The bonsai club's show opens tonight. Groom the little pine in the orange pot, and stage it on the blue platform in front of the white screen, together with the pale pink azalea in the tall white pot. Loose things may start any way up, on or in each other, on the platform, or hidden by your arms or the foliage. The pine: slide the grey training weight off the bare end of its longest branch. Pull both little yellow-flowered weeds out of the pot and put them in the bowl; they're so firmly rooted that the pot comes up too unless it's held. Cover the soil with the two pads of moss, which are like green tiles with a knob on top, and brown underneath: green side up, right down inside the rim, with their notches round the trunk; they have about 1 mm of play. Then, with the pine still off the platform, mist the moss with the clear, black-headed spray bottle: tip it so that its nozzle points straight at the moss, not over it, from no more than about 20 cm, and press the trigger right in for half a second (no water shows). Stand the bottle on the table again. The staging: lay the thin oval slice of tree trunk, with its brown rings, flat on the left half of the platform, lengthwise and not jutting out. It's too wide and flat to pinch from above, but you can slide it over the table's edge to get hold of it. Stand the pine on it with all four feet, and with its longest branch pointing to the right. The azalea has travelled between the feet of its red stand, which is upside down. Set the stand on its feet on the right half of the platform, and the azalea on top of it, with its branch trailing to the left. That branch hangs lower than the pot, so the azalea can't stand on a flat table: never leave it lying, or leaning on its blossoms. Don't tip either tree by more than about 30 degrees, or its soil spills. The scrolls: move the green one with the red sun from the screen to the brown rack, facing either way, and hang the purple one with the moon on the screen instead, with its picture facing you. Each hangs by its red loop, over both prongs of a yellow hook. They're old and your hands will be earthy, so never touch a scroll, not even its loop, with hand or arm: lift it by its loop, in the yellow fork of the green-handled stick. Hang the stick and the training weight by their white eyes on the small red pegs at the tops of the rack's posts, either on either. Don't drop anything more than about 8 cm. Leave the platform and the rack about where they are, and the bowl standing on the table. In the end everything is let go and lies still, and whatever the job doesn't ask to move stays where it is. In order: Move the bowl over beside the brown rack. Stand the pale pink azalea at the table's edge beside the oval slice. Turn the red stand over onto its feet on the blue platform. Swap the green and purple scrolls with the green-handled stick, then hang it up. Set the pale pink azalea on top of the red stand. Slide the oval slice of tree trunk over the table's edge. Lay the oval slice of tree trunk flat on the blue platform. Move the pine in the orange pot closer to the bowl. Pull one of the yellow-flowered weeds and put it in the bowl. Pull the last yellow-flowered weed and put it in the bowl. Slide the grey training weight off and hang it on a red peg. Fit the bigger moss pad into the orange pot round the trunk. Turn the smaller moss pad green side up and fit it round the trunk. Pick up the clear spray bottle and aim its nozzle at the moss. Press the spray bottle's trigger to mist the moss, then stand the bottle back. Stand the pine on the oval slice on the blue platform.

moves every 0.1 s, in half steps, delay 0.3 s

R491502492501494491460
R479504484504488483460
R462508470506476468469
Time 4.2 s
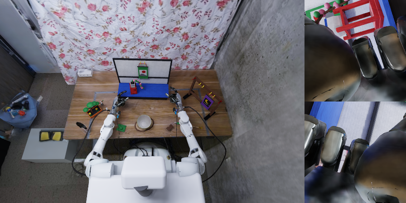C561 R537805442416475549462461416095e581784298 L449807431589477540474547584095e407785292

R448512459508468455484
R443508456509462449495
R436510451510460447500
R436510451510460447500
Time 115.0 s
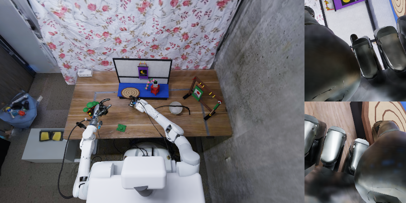C561 R452825440433511574492401508005e541765334 L420781399587477544471547583072e399782252

R499504497
R499504497
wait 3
R501502498500500500534
R501502498500500500534
R500502500500500500519
hold
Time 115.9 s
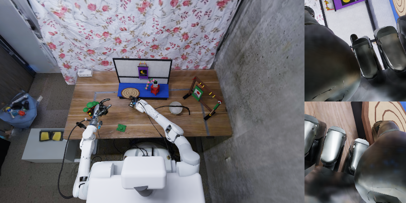C561 R452826440433511574492401508005e541765334 L420781399587477544471547583072e399782252

hold
hold
hold
hold
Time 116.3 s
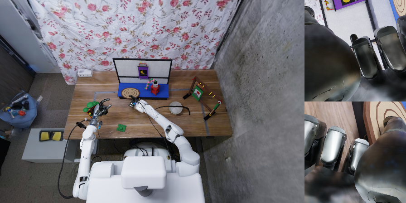C561 R452827439433512574492401509033e541765334 L420781399587477544471547583072e399782252

hold
R504502483
R507506467
R511510450
R513508444
R507504464
R500502486
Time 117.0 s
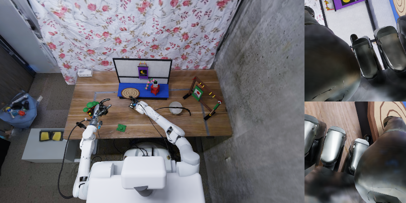C561 R453827435433511574492401508033e544768332 L420781399587477544471547583072e399782252

hold
hold
hold
R501502498495506504515
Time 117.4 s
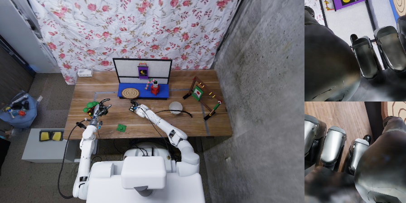C561 R453827430433511573492401508033e548773328 L420781399587477544471547583072e399782252

R498504496491514511515
R488506490483524522508
R485510486479532529500
R484512485474538533500
R484514485470542538500e466514475
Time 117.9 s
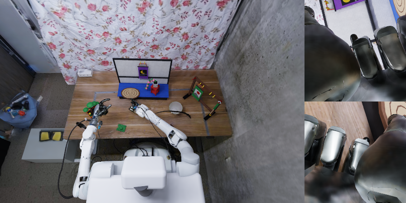C561 R454827430436511576496401511046e547773327 L420781399587477544471547583072e399782252

R485512486474538536500e471508481
R489510488480532527500
R489508491485520519500
R493506496490512512500
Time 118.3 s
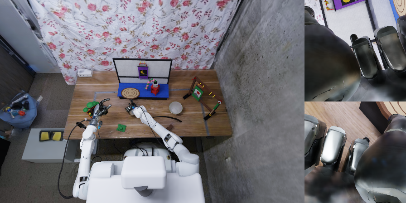C561 R451829428459513590528408526048e540777321 L420781399587477544471547583072e399782252

R502506508495506504500
R498504513
R498500518e505482525
R499496521e508480529
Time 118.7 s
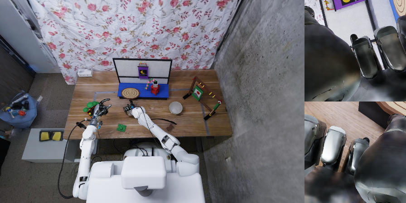C561 R449830426469517593542414530048e536778319 L420781399587477544471547583072e399782252

R504496531
R502500537
R499498538
R501496539
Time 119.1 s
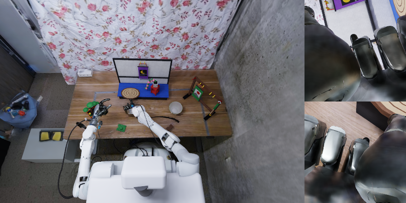C561 R449830430469518594543415530048e535774323 L420781399587477544471547583072e399782252

R503496535
R503498533
R501496520
R501492510e506486516
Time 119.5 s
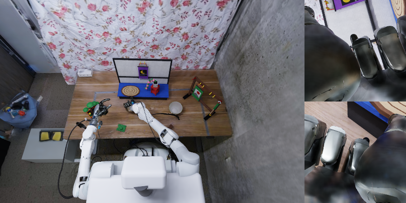C561 R449830437469518593543415530048e533769328 L420781399587477544471547583072e399782252

R498482489e523504505
R501472477
R494480480
R495496490
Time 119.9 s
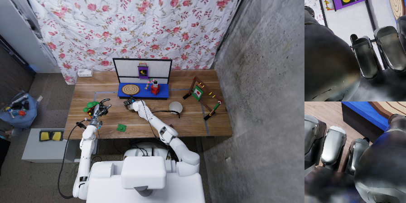C561 R449829440470518594543415530048e532766331 L420781399587477544471547583072e399782252

hold
R503504499
R501504498
hold
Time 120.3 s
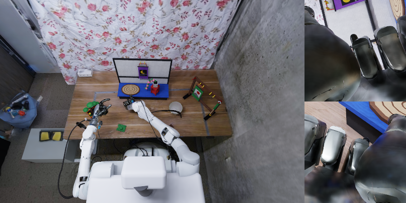C561 R449826437469517594543415530048e535768330 L420781399587477544471547583072e399782252

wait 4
R517496489500508507481 L496504499500500512462
R533490479500514514481 L490508501500502522462
R565482459500526526494 L479514499498506539489
R585474446500534536500 L472522499498510554500
R601472432502540542500 L467524500499510564500
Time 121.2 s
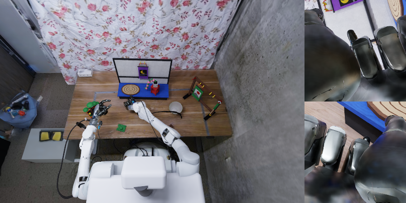C561 R451825436472517595546416528034e538771327 L420782399588482544468546583041e397781252

R610470426501544546500e566570373 L466526502500512567500
R617468423500544548500e552558362 L467524500499512568500
R618468424499544545500 L467526500499512568500
R618470424499546545500 L469524499501514568500
